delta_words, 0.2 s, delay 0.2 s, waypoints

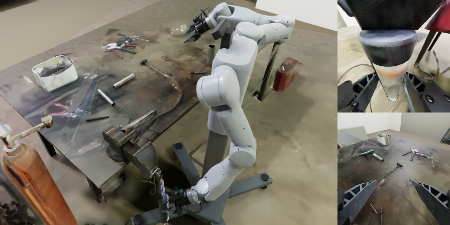R 97 748 1400, -81 59 4, 4 -1 100, 82. L -27 1249 614, -85 52 -9, -11 -1 99, 48. Camera 963, 0 70 72, 100 0 0

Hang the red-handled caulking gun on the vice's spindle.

L left 16 down 6 near 18 tipnear 3 tipleft 2 close 43
